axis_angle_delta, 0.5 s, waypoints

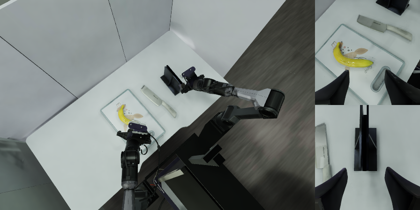R 288 -255 156, 54 -2 -84, -3 -100 0, 57. L 238 112 219, 47 -38 -79, -78 -61 -17, 55. Camera 75 134 1095, 22 -19 -96, -64 -77 0

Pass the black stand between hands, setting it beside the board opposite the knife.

right position: 3.6 0.4 -5.3; rotation: 0.14 0.78 -0.61 0.9; gripper: 5.6
left position: 0.0 0.0 0.1; rotation: -0.60 -0.80 0.01 0.2; gripper: 5.6
